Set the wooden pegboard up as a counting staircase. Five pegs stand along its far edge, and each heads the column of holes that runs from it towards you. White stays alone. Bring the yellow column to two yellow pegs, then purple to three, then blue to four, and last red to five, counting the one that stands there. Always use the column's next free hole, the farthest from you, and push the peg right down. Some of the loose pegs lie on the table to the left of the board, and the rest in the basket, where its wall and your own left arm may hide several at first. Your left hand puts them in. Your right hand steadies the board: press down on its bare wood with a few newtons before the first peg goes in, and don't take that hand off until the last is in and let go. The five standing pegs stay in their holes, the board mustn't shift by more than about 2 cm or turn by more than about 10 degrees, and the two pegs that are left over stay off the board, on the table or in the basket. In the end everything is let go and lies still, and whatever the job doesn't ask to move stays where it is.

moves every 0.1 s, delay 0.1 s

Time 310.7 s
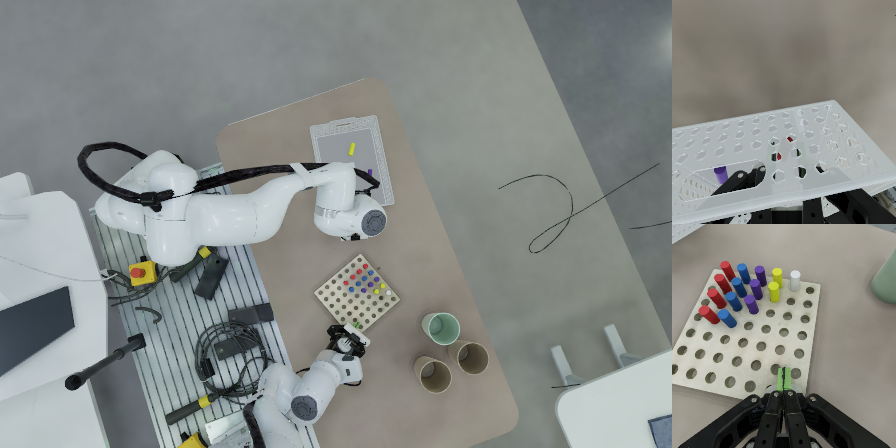C582 R516854222540576551579500439000e452725140 L505856324479590539402484485025e412741287

R498503498 L500500501501500500476
R498503498 L501499500501500500486
R498503498 L503490499500500500488
R498503498 L504481497500500500488
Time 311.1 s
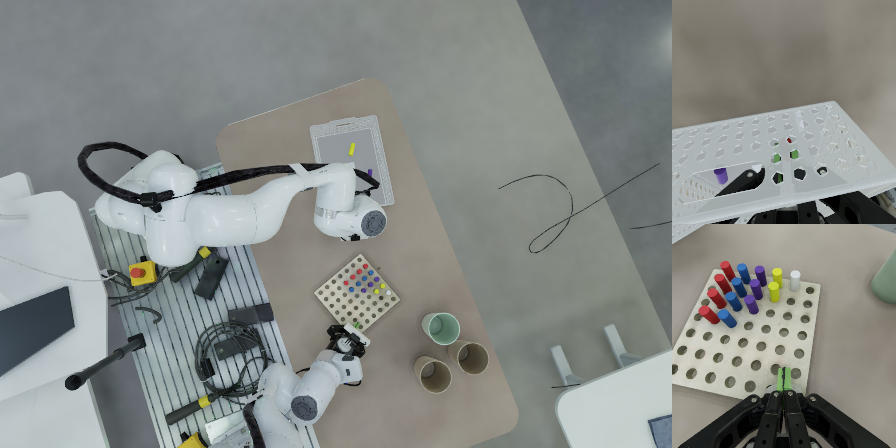C582 R516854222540576551579500439000e452725140 L505855324480589540402484485012e411740288

R498503498 L504470494497499499488
R498503498 L504466493493498499490e490486519
R498503498 L503467490487496498490e489484526
R498503498 L503471488483494497490
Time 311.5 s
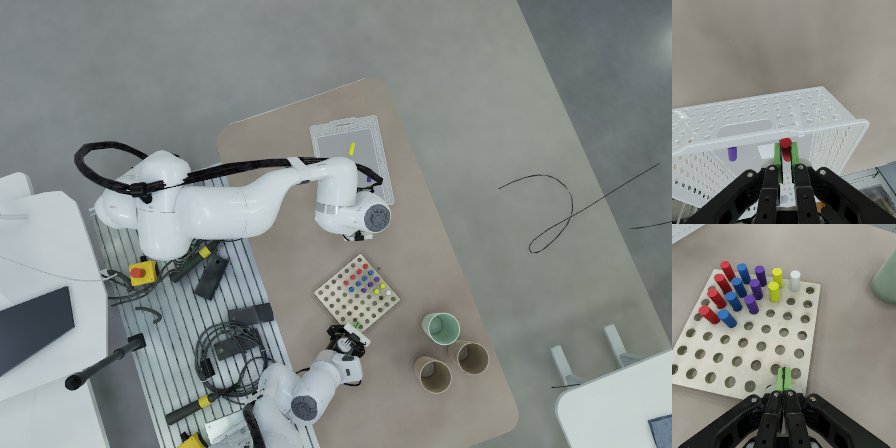C582 R516854222540576551579500439000e452725140 L507842320481594530403485483012e408736293

R498503498 L500478479482494496490
R498503498 L497483473483495496490
R498503498 L494487469483494496490
R498503498 L494489470483494496490
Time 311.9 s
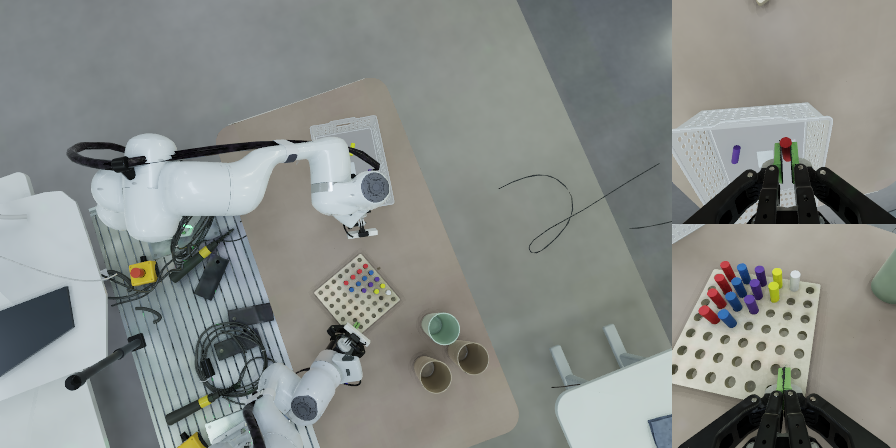C582 R516854222540576551579500439000e452725140 L507833310486599502403487478012e402731301

R498503498 L494492470483493496490
R498503498 L494493468483493496490
R498503498 L493496468483492496490
R498503498 L493496468483492496490
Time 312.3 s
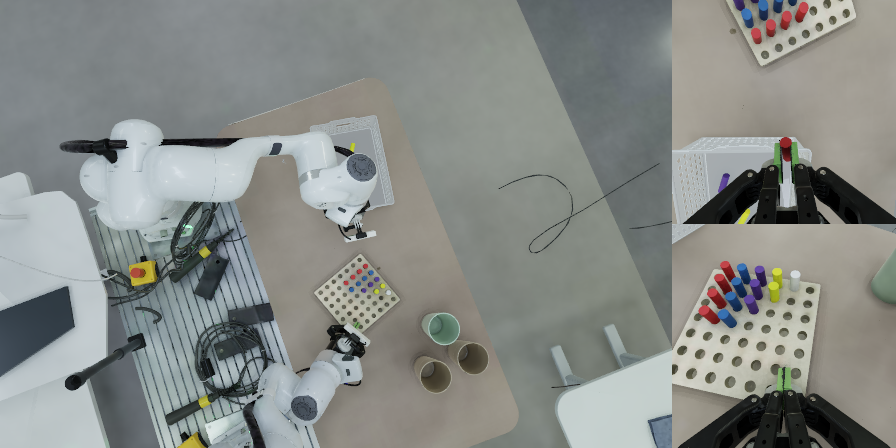C582 R516854222540576551579500439000e452725140 L505830297493597476405486471012e396727307

R498503498 L494499467484492496490
R498503498 L494500467484492495490
R498503498 L494502467484491495490
R498503498 L493502468485490495490
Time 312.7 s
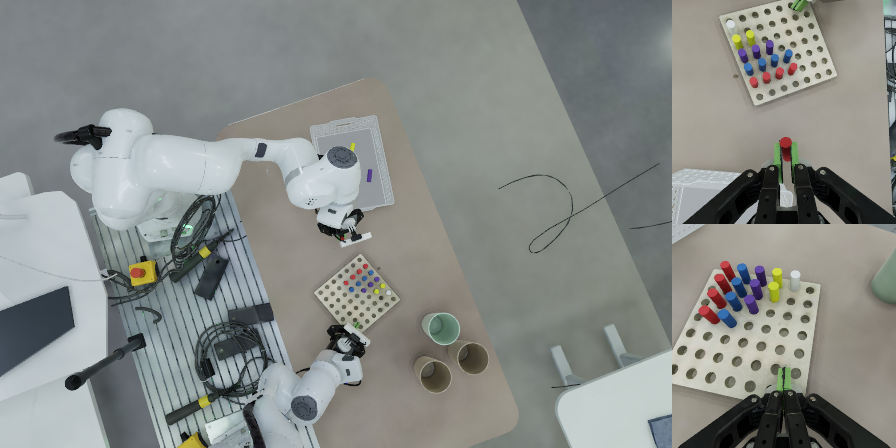C582 R516854222540576551579500439000e452725140 L503829284502590456409484463012e390725311

R498503498 L494504468486489495490
R498503498 L494505466486489494490
R498503498 L494508468487488493490
R498503498 L495509469488487492490
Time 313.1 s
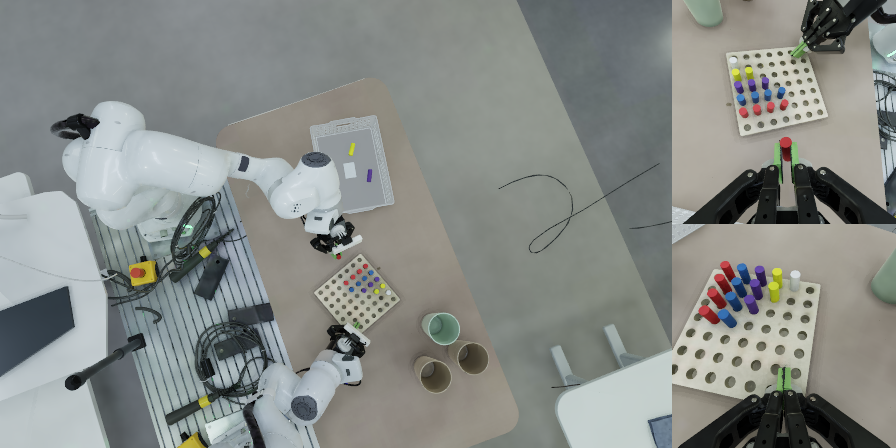C582 R516854222540576551579500439000e452725140 L500831269520576438415481450012e385723314

R498503498 L495511469489487491490
R498503498 L495512470490487490490
R498503498 L498513474493487488490
R498503498 L500513477495487488490
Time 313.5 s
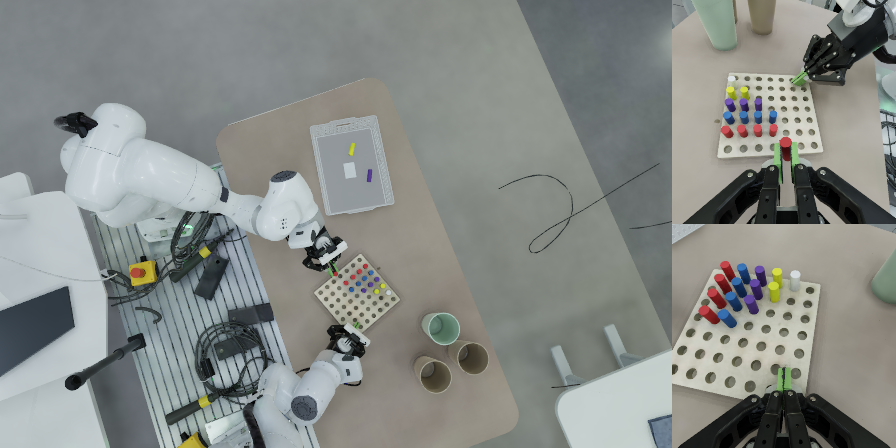C582 R516854222540576551579500439000e452725140 L498836257542563434424485437012e384723313

R498503498 L501508485497491493490
R498503498 L503508489497492491490
R498503498 L506507492497491489490
R498503498 L504510491498492490490
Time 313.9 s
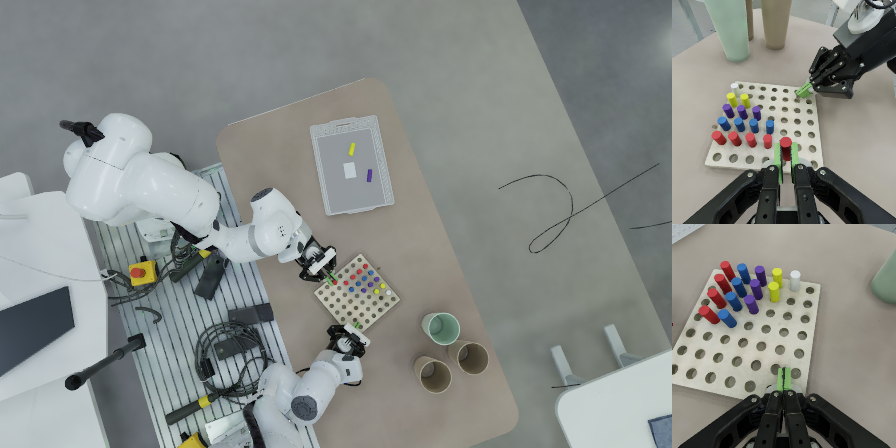C582 R516854222540576551579500439000e452725140 L499840252559553439432491427012e386724308

R498503498 L505509492499494492490
R498503498 L507503497499494492490
R498503498 L506505498500495492490
R498503498 L504506496500496493490
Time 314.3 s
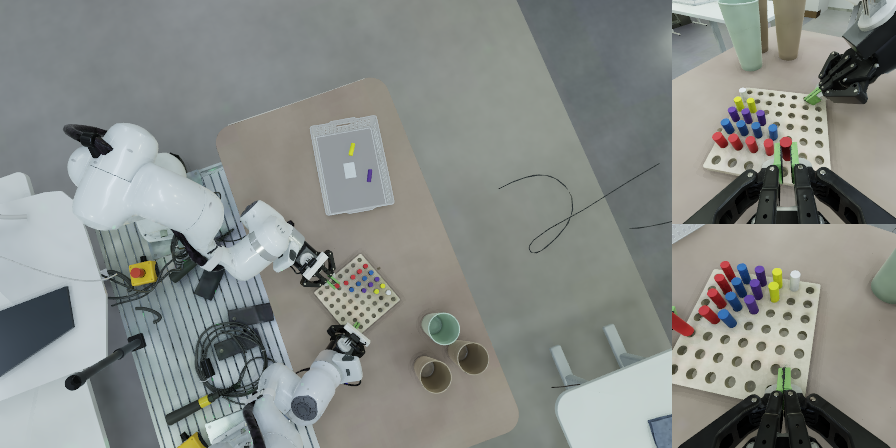C582 R516854222540576551579500439000e452725140 L500843250569546444437498422012e388725304

R498503498 L503503497499497496490
R498503498 L502503498
R498503498 L504503497
R498503498 L505504497500500499490
